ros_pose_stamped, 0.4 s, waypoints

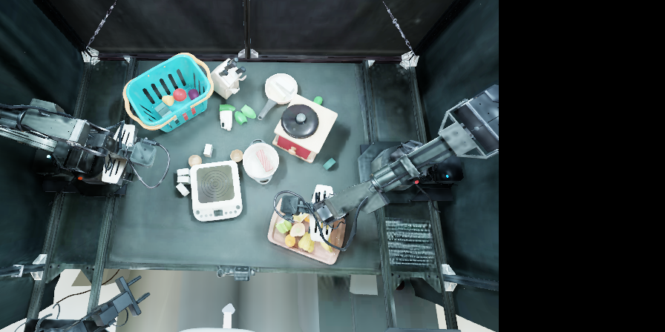R -155 -216 44, 0 1 -100, -99 16 0, 57. L -32 283 151, -4 -25 -97, 99 -16 0, 63. Camera -234 -28 876, 27 2 -96, 2 -100 -1
right_pose: {position: {x: -0.1546, y: -0.2160, z: 0.0435}, orientation: {x: -0.647, y: 0.763, z: 0.003, w: 0.001}}
right_gripper: {position: 0.0566}
left_pose: {position: {x: -0.0316, y: 0.2825, z: 0.1508}, orientation: {x: 0.757, y: 0.641, z: -0.099, w: 0.082}}
left_gripper: {position: 0.0628}

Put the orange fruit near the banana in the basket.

right_pose: {position: {x: -0.1515, y: -0.2217, z: 0.0248}, orientation: {x: -0.648, y: 0.762, z: -0.009, w: -0.002}}
right_gripper: {position: 0.0557}
left_pose: {position: {x: -0.0315, y: 0.2827, z: 0.1508}, orientation: {x: 0.756, y: 0.641, z: -0.099, w: 0.083}}
